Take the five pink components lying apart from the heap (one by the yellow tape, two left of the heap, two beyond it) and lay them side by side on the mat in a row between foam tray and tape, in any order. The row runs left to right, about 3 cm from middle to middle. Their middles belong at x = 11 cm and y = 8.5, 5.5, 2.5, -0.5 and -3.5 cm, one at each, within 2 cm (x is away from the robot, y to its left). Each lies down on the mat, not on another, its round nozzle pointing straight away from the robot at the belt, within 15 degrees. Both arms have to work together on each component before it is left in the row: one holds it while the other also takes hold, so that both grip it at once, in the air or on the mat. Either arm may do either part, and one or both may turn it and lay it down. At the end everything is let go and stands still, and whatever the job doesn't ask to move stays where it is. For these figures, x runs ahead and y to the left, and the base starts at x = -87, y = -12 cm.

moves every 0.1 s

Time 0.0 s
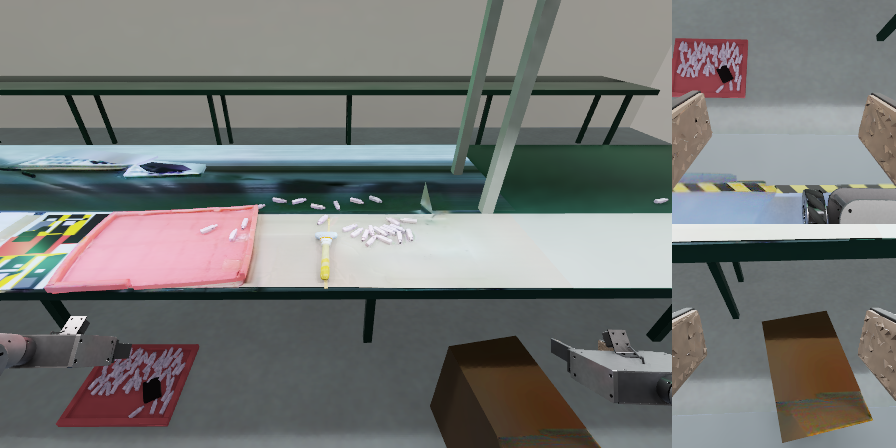C533 R613631342503560580600500496078e607611194 L391635344501582557600499500078e383627229 E500534

B505500500
R501497501 B510500500
R501497502 B515501500
R501498501 B518501500
R501498501 B519501500
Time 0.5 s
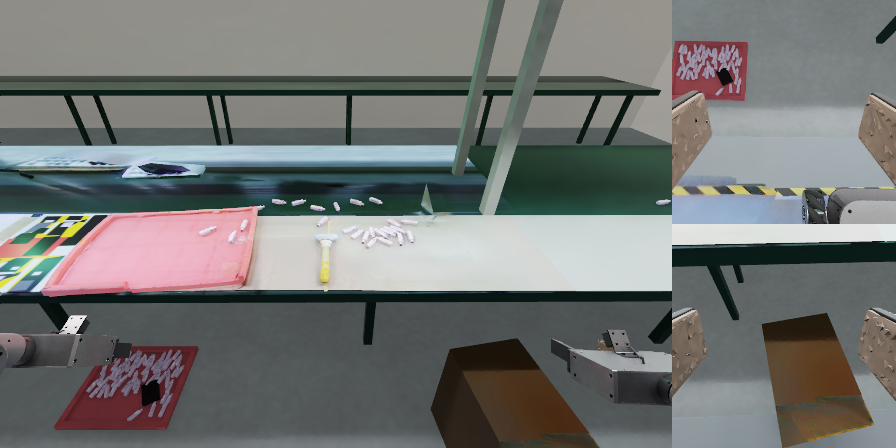C533 R616630343502560580600500498078e613611194 L394634341500582557600499501078e388626225 E500534

R501498501 B519501500
B519501500
B518501500
B518501500
B518501500
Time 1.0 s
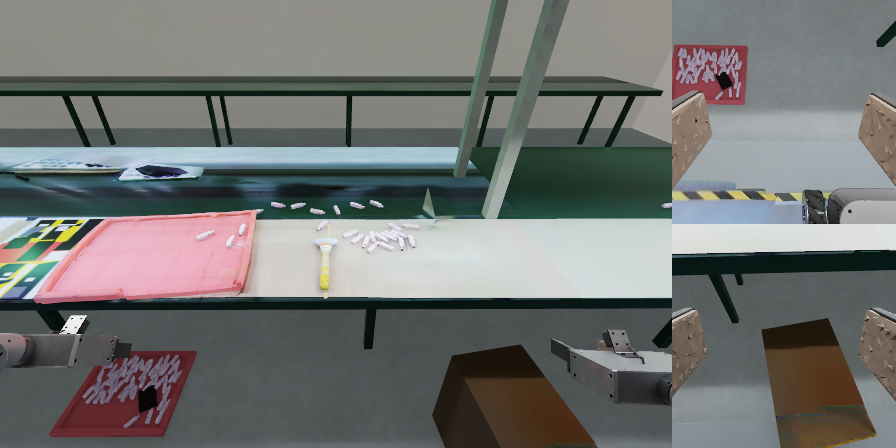C534 R612631344502560580600500497078e608611196 L390635344500582557600499501078e384627228 E500534

B519501500
B519502500
B519502500
B519502500
B519501500
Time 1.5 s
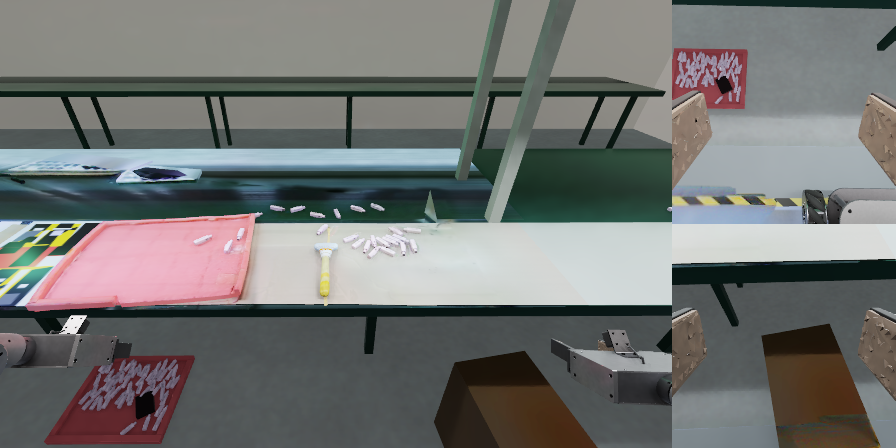C534 R615631344502560580600500498078e611611195 L393634342500582557600499501078e387627227 E500534

B519501500
B518501500
B518501500
B518501500
B519501500
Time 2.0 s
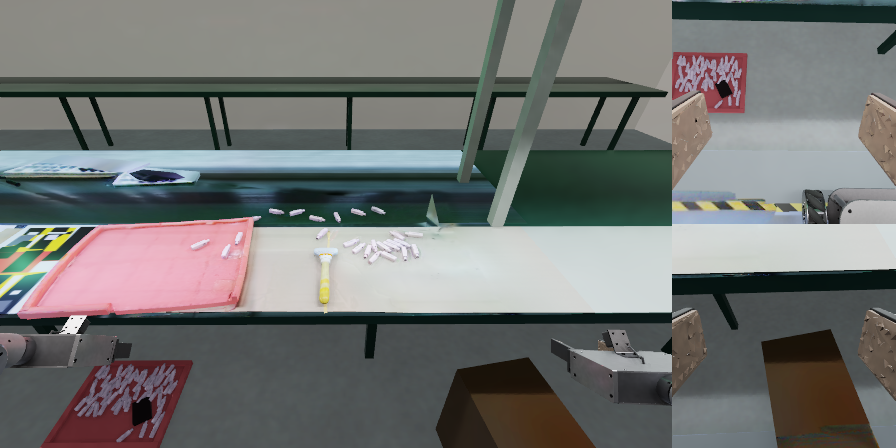C533 R613632343503560580600500496078e607612194 L391635344501582557600499500078e383628228 E500534

B519502500
B519502500
B519502500
B518501500
B518501501
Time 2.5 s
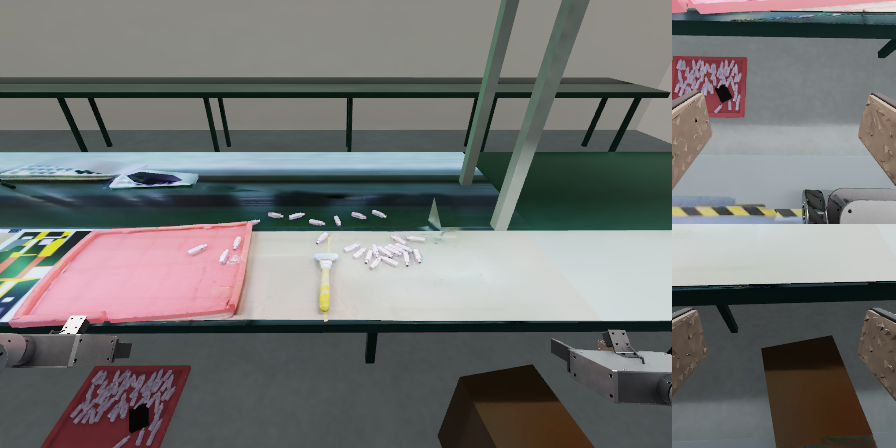C533 R617626344503560580600500497078e611606196 L395630345500582557600499500078e387622230 E500534

B518501500
B519501500
B519501500
B519501500
B519502500
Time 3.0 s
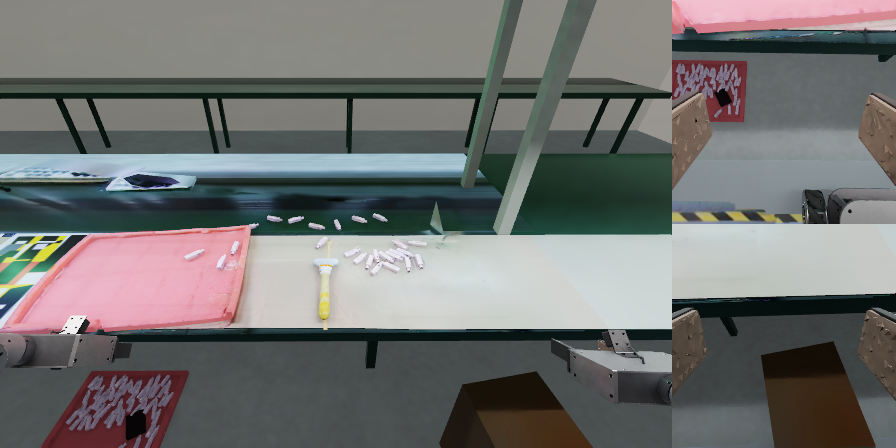C533 R613632345503560580600500497078e608612196 L391635345500582557600499500078e384628229 E500534

B519502500
B519502500
B519501500
B518501500
B518501500
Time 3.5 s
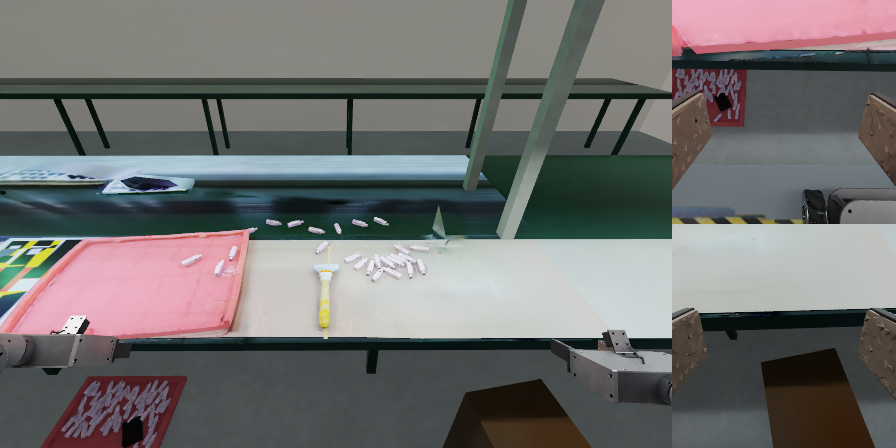C534 R612631339504560580600500495078e605611191 L390635343501582557600499499078e381627227 E500534

B518501500
B519501500
B519501500
B519501500
B519502500
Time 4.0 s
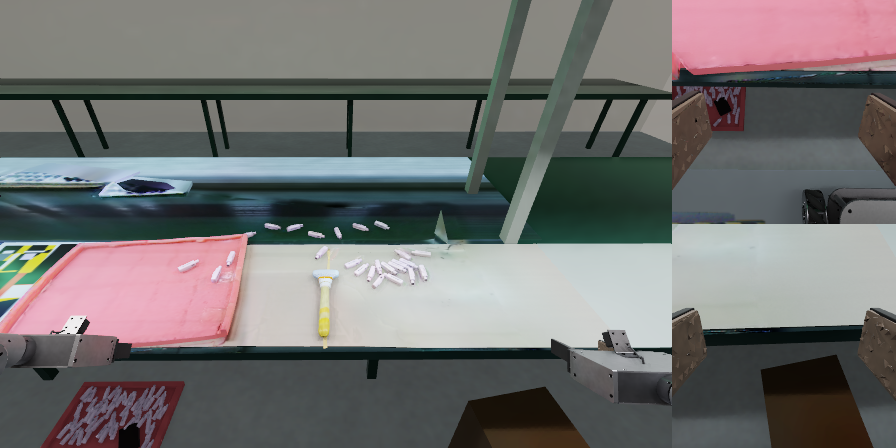C534 R616633344501560580600500499078e614613195 L394637340499582557600499502078e389629225 E500534

B518502500
B518502500
B518501500
B519501500
B519501500
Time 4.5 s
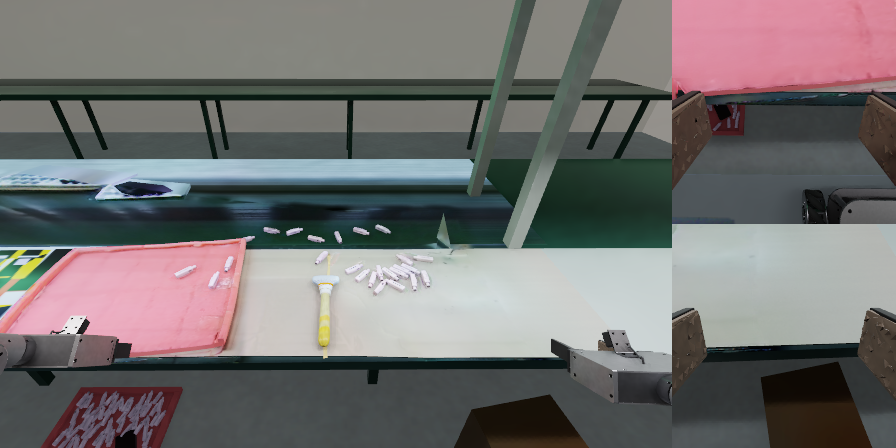C533 R613629344501560580600500499078e611609195 L391632339499582557600499503078e387624223 E500534

B519501500
B519501500
B519501500
B519502500
B518502500
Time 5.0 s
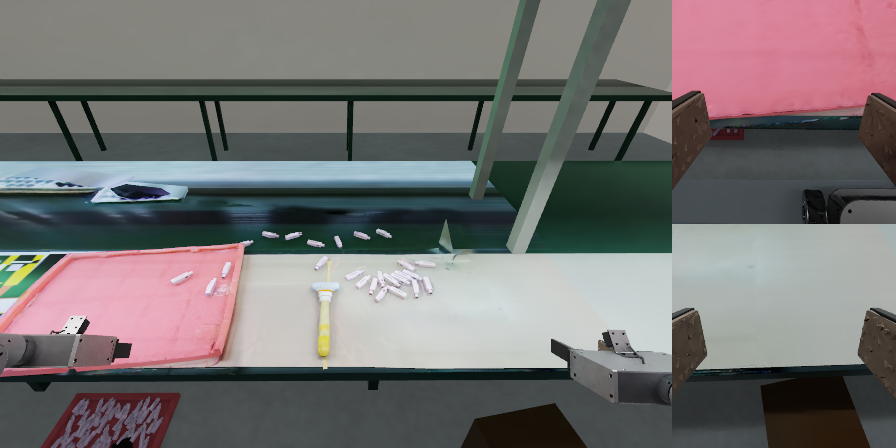C534 R612631344503560580600500497078e607611195 L390635344500582557600499500078e383627228 E500534

B518502500
B518501500
B519501500
B519501500
B519501500
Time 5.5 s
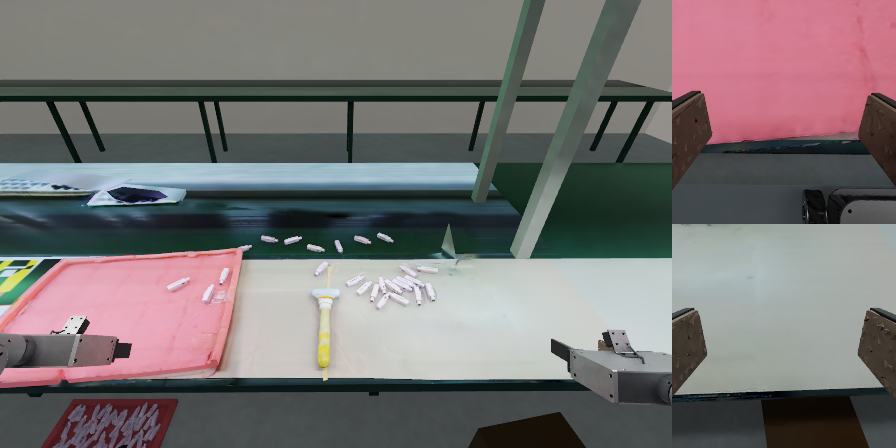C534 R613634345503560580600500496078e608614196 L391637346501582557600499500078e384630230 E500534

B519501500
B519501500
B518502500
B518502500
B518502500
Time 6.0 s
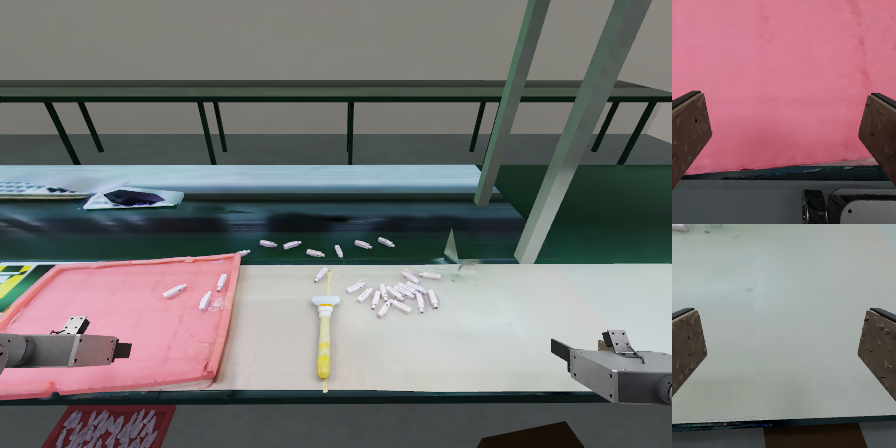C533 R611627344503560580600500497078e606607196 L389630345500582557600499500078e382622230 E500534

B519501500
B519501500
B519501500
B519501500
B519501500
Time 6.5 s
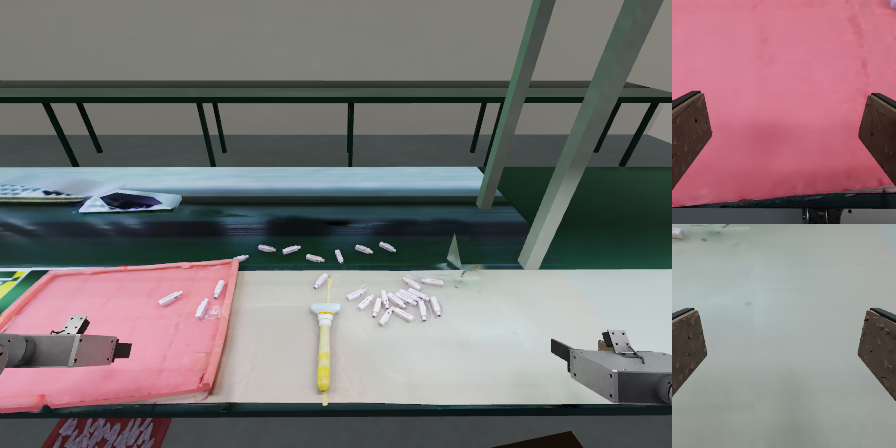C534 R614633344503560580600500497078e608613195 L392637344500582557600499500078e385629229 E500534

B519501500
B518502500
B518502500
B518502500
B519501500
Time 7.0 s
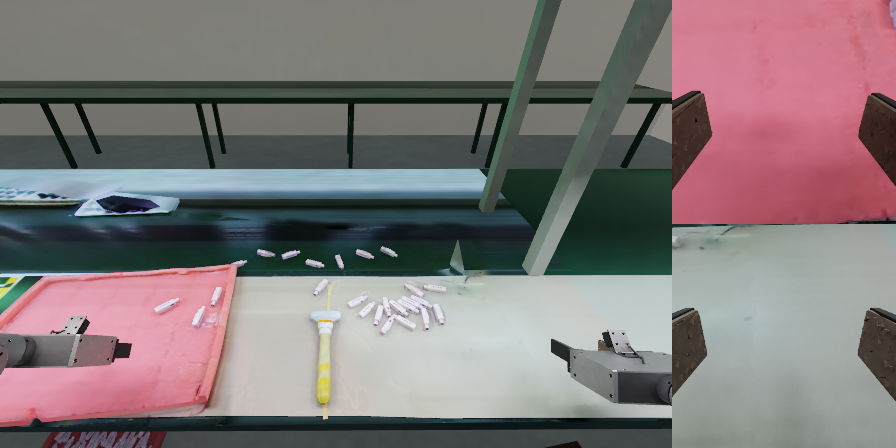C533 R614634345503560580600500497078e609614197 L392638345500582557600499500078e385630230 E500534

B519501500
B519501500
B519501500
B518501500
B518501500
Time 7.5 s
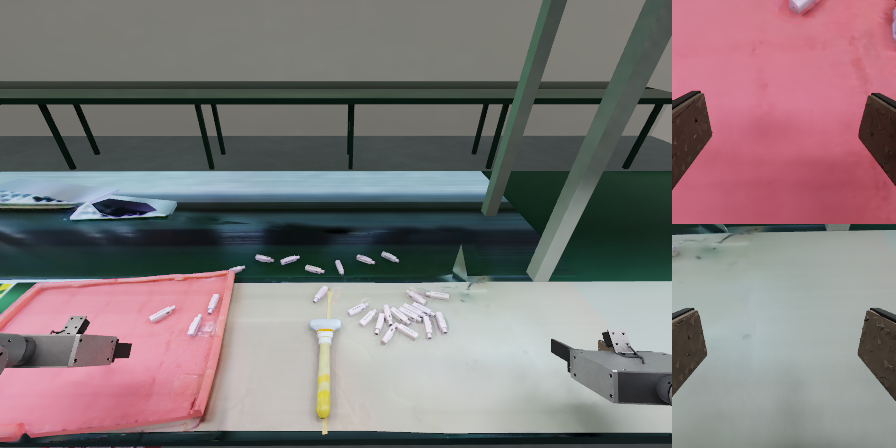C534 R612633341502560580600500497078e608614192 L390637340500582557600499501078e384629224 E500534

B518502501
B519502500
B519502500
B519501500
B519501500
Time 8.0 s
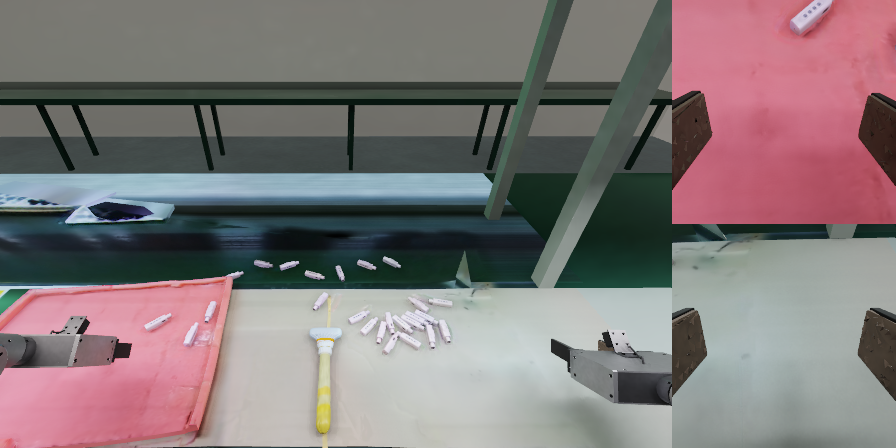C534 R612632344502560580600500497078e608612196 L390635343500582557600499501078e384627228 E500534

B519501500
B519501500
B519501500
B518501500
B518501500
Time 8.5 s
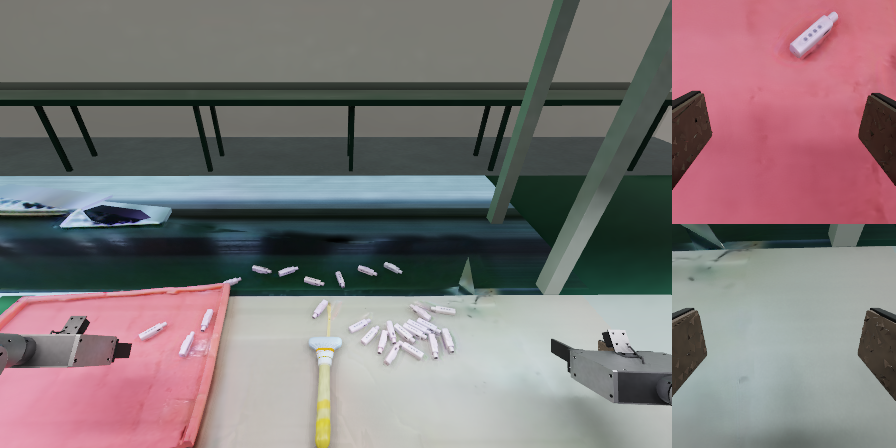C534 R614629344503560580600500496078e608610195 L392633345501582557600499500078e384625230 E500534

B518502500
B518502500
B514502500
B509501500
hold
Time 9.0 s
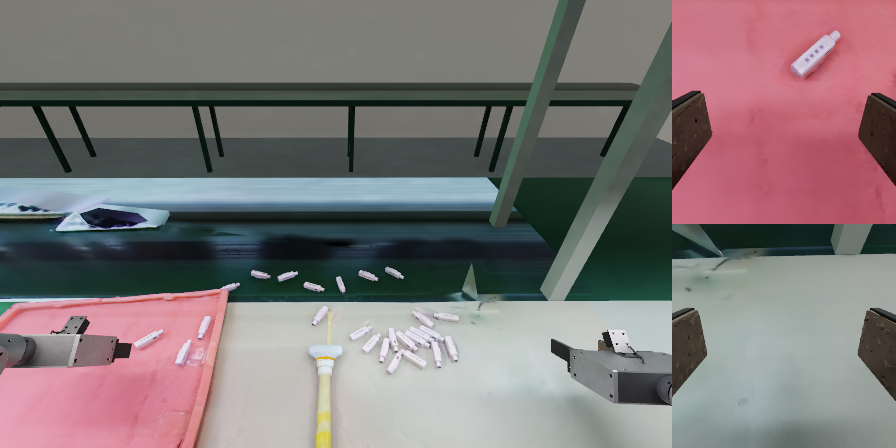C533 R612625341503560580600500497078e607605192 L390629341500582557600499500078e383621226 E500534

hold
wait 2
L507500504500501499500e499501504
L528502514500505497500e498504516
L554502526501510494500e497506532
L577501534501514492500e496507548
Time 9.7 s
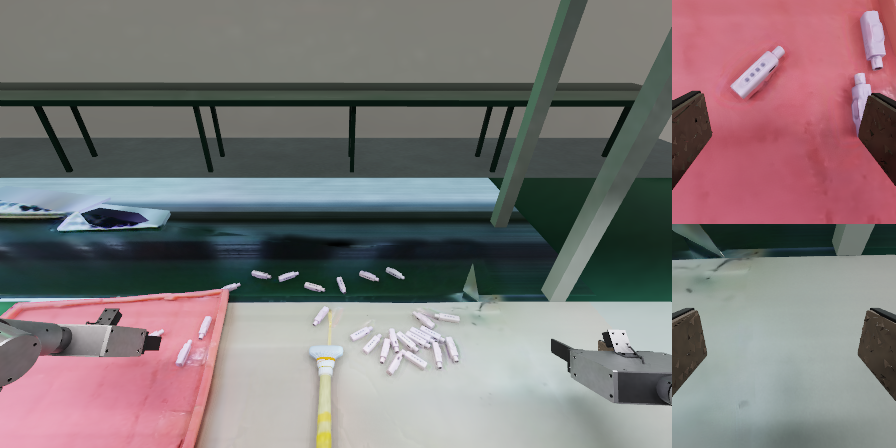C533 R612625341503560580600500497078e607605192 L406630348511582556599493490078e382622236 E500534

L594499535499517493500e496506563
L605497531498519494500e498501574
L608495526498520496500e502495580
L603496519498519500500e505487584
L592497514497517503500e509478585
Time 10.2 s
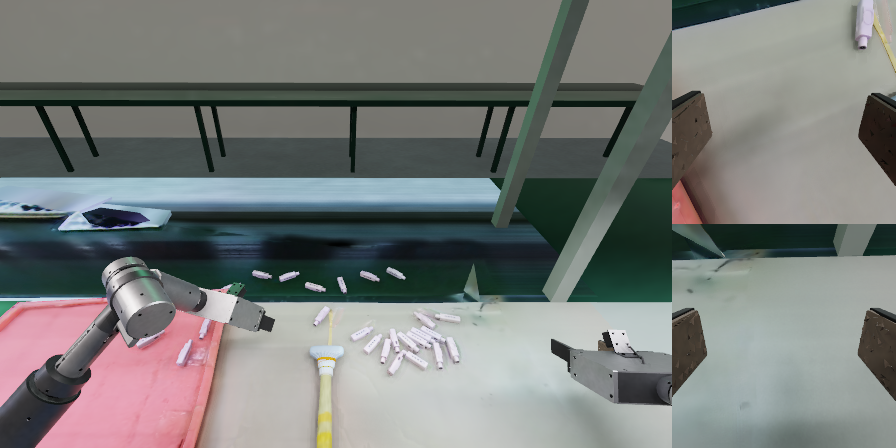C533 R612625341503560580600500497078e607605192 L461631360534583543590485458078e383620275 E500534

L577499512497514506500e511470582
L561500511498510508500e514465573
L545499514499507509500e515461565
L530498517500503509500e514461555
L519497517501501508500e513465542
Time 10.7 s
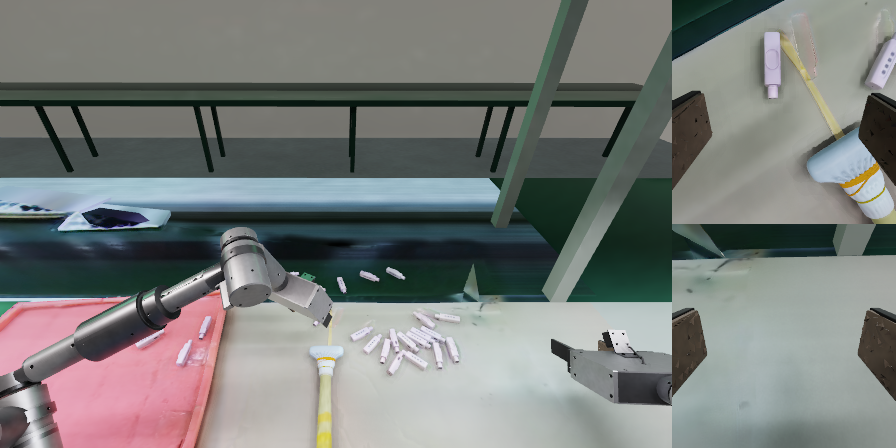C533 R612625341503560580600500497078e607605192 L486632367526590536585496447078e390603308 E500534

L512496515501500506500e511473530
L506496510501499504500e507483517
L502497504e503493507
hold
hold
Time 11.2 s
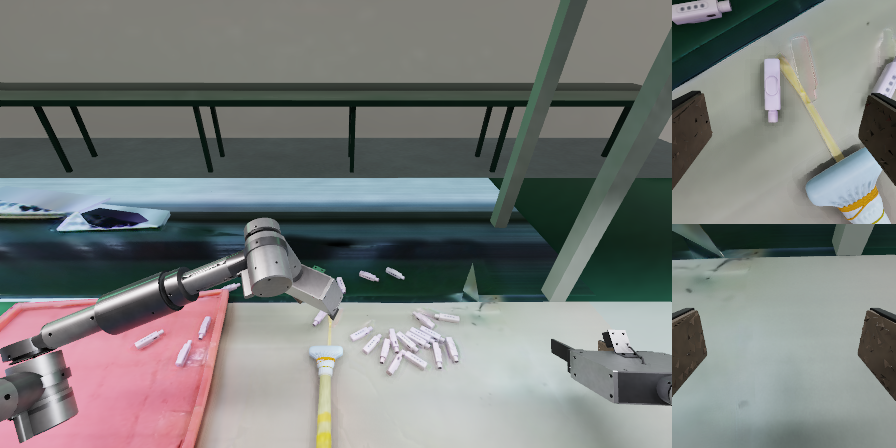C533 R612625341503560580600500497078e606606193 L489630370522590537585501448078e392596316 E500534

hold
hold
R495499501498502503460 L499506501500500500460
R489499502495504506460 L498511503500499500460
R486497503494504507470 L498513503500499500468
R486497503495504507487 L498513502500499500484
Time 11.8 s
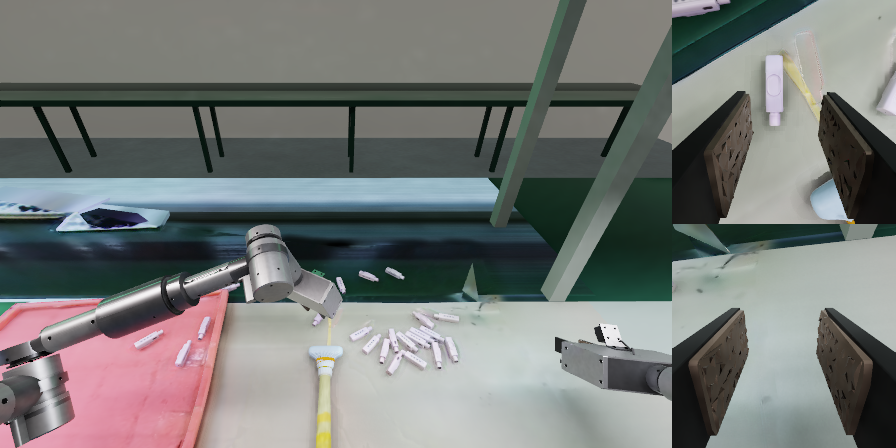C533 R607625341502566576599507491033e603611201 L489635371521590537586501449032e392597315 E500534

R486496504495504507495 L498513502499499500493
R487497503494504507500 L498513502
R486496504495504506500 L498513502
R486497504495504506500 L498513502
R486497503495504507500 L499513501
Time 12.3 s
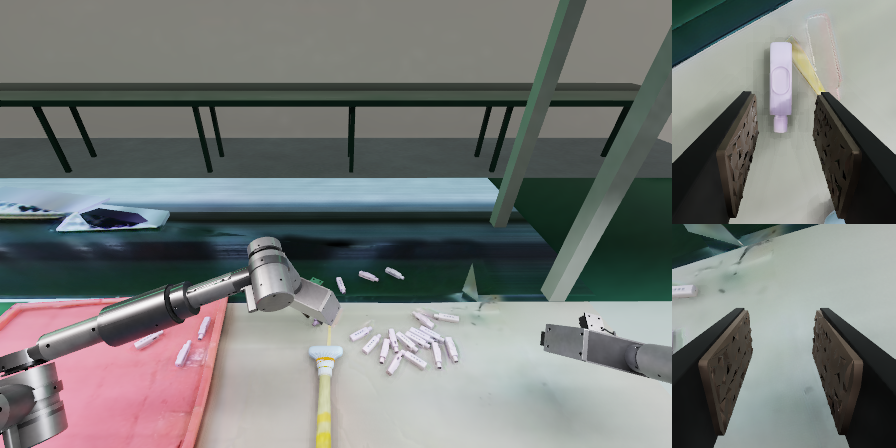C533 R600623343499573568597518482030e597619216 L488641372521591536586500450028e391599313 E500534

R486496504495504507500 L500513500
R486497504495504507500 L500510499
R486497503495504507500 L500507500
R486497503494504507500 L500504500500500500490
R486497503494504507500 L500503500500500500490
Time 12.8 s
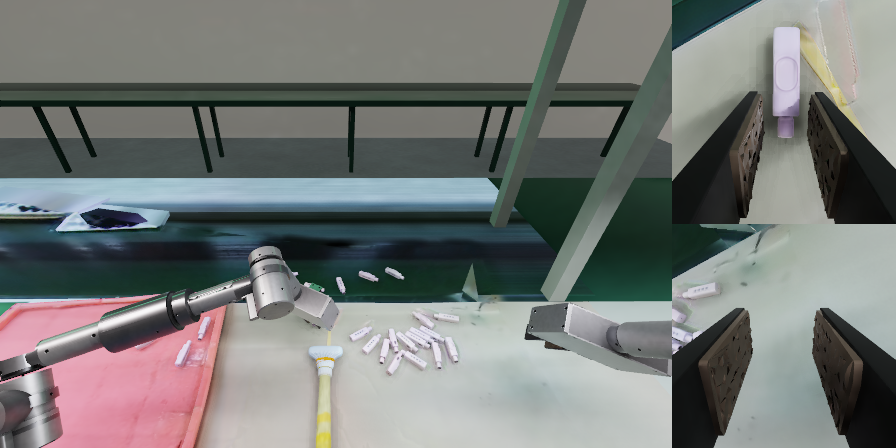C533 R593622344494580560592528472030e592623232 L487645372521591537587500450021e390600312 E500534

R492497503497502504500
R492498502497502503500 L500501500500500500491
R490498502496504505500e500502519 L500500500500500500491
R492498502497503504500e502502515
R495497501497502504500 L500498500
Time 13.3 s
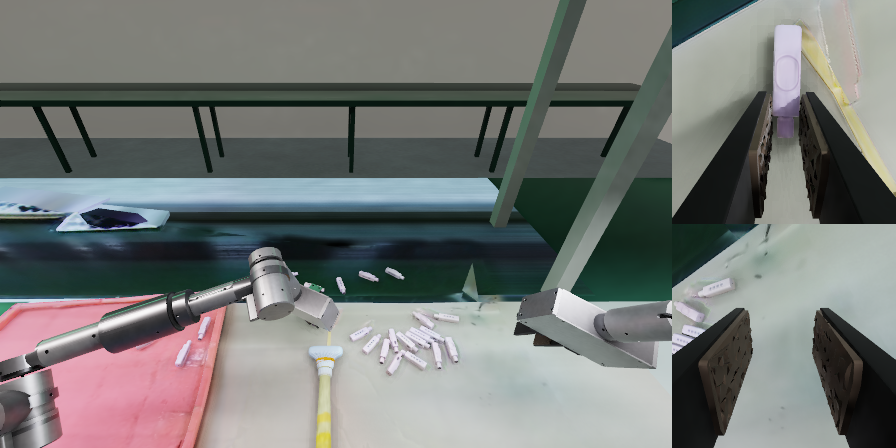C533 R589621345490583555587534465030e589624242 L487646373521591537587500450013e390600312 E500534

R496496501495504506500 L500496500
R493493502494504507500 L500492500
R490490502495504507500 L500488500
R491490502495504507500 L500486500501508500500
R491490503494504507500 L501486500501516500500
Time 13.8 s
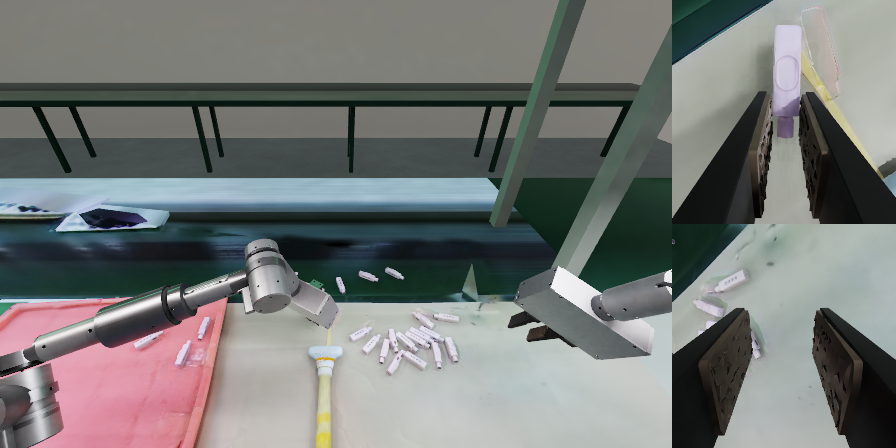C533 R585617345483587547579540454030e586624256 L488641372524591535582501442013e389598313 E500534

R490489503494504507500 L500486500500518500500
R490489502495504507500 L500486500500518500500
R494493502497503504500e500498514 L499492501500510500500
R498498501e504500503 L499498501
hold
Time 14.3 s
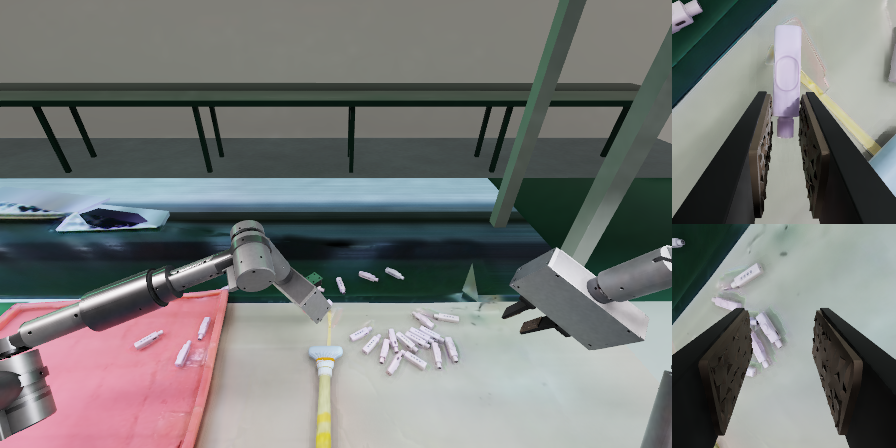C533 R582614346479588543574543448030e585622266 L487637372530591530569501427013e387594316 E500534

hold
hold
L526497488499504499500e516498505
L580492458499514499500e551492513
L613487431500521500500e576485515
L589488439501517500500e563485509
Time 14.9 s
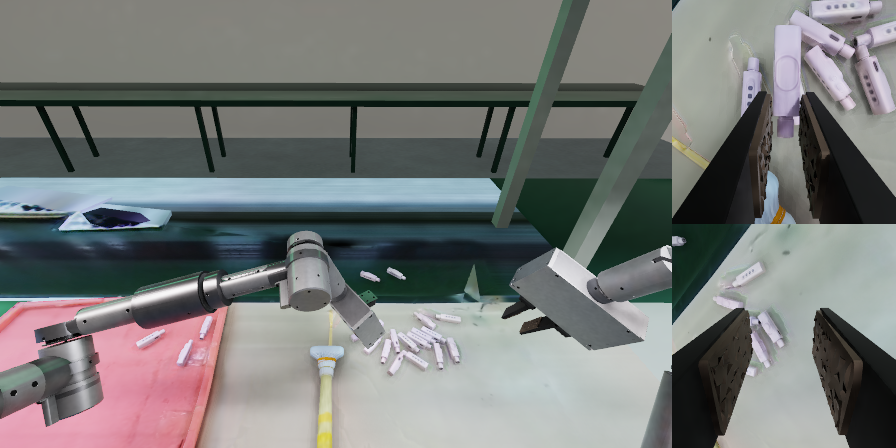C533 R582614346479588543573543448030e585622265 L519634353536591522552500415013e404591320 E500534

L540492471501508500500e528492503
L506498496
hold
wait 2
R498502502e500500501
R490506507496502503500e497498508
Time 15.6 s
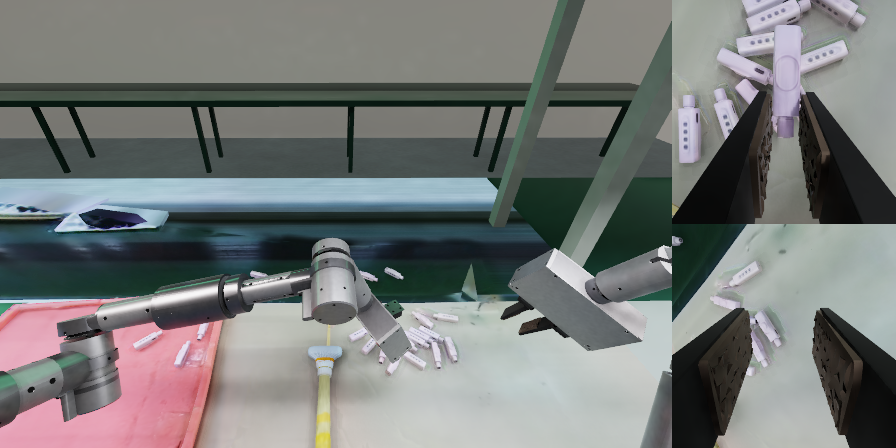C533 R581615346478589541573543446030e584622267 L525632348537590521549500413013e411589320 E500534

R479512512490504507500e492495518
R468515516486505508500e488492525
R460517518483506508500e485489528
R454517517481507506500e483487531
R451514514480507504500e482484531
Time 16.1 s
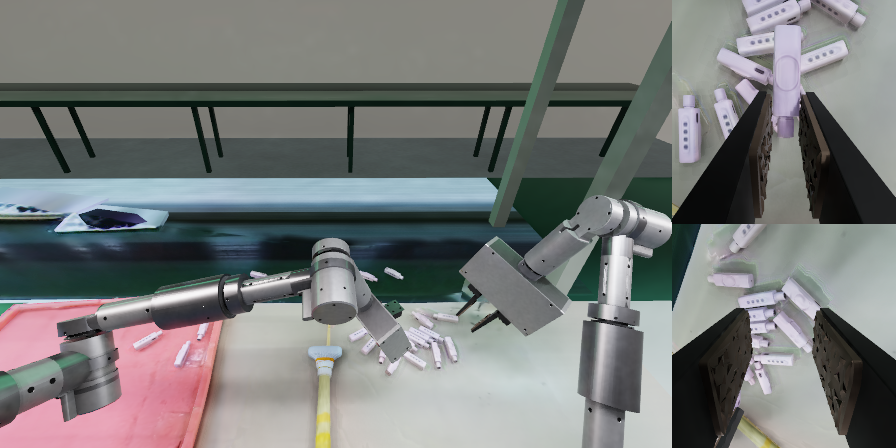C533 R562624355471594517559532426030e578617279 L525632348537590521549500413013e411589320 E500534

R451512510480507501500e481482531
R454511506481507498500e482482527
R460507502483506496500e483482524
R467505499486504495500e485484520
R476502499491503496500e489487514
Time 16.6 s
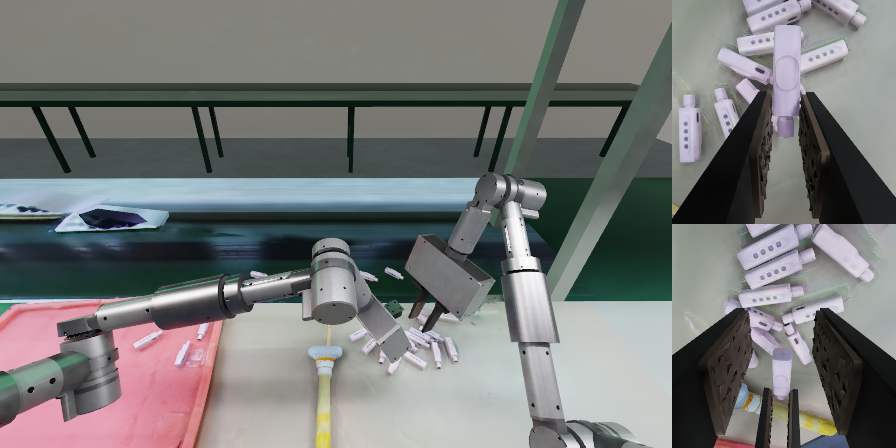C533 R542629357475596491550505414030e570609292 L525632348537590521549500413013e411589320 E500534

R487500499495502497500e494493508
R495499500e497496504
hold
hold
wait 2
R497506497e498503495
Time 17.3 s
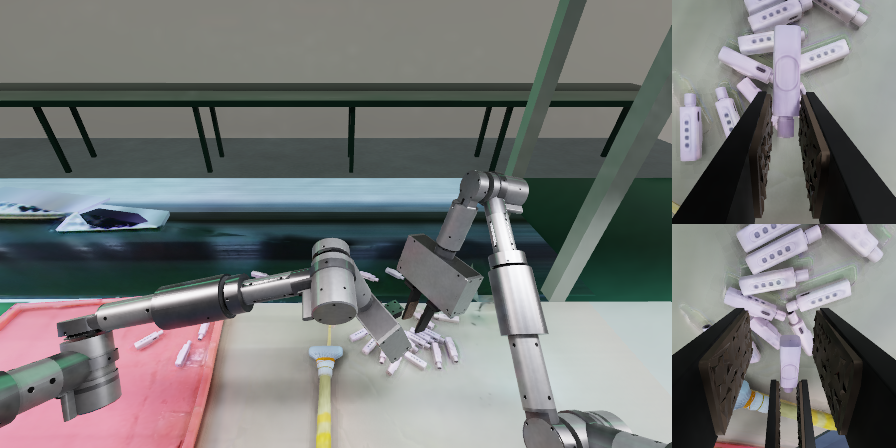C533 R538629356478597487549500413030e568607293 L525632348537590521549500413013e411589320 E500534

R491517490e496508484
R490519488500501500500e496509482
R495510493e498505490
R499502498
hold
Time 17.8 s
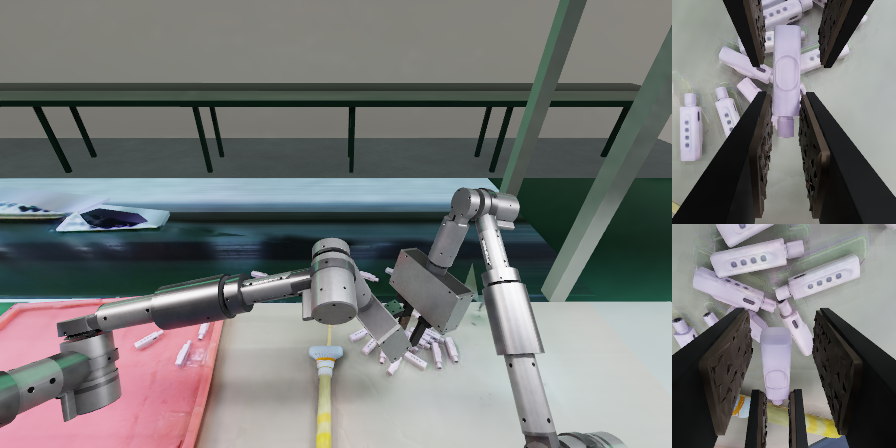C533 R535634352477596486549499413030e567610288 L525632348537590521549500413013e411589320 E500534

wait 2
R502500501e501500501
R504499504e502499504
R505498505e502498504
R503499503e501499502
hold
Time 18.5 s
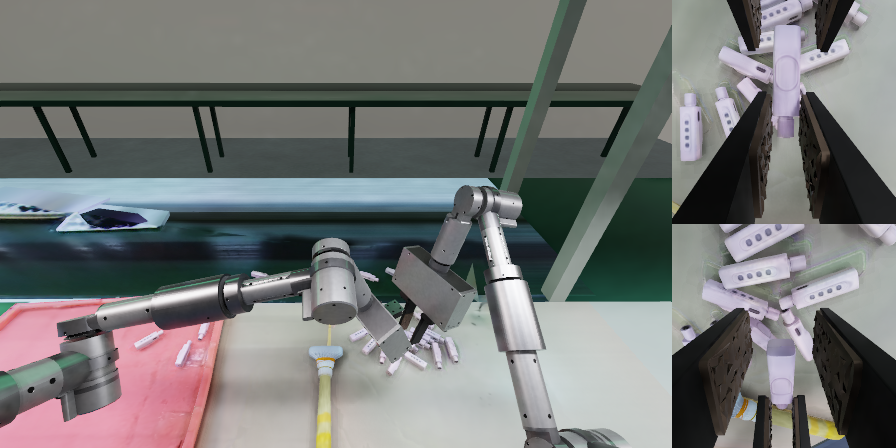C533 R536634354477596487549499413030e567609289 L525632348537590521549500413013e411589320 E500534

hold
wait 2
R500500500500501500479
R500500500500501500479
R500499500500500500494
hold
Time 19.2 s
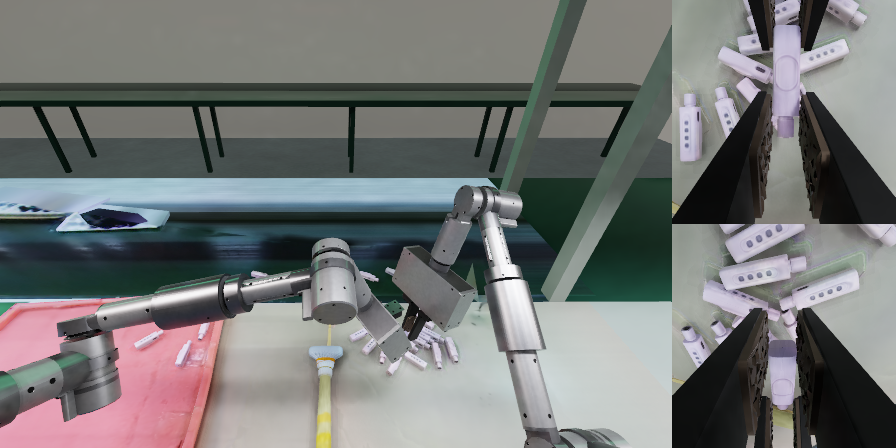C533 R536634354477597487549499413013e567609289 L525632348537590521549500413013e411589320 E500534

hold
hold
R499500500500500500506e506501503
Re506501502
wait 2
R501499500500500500515
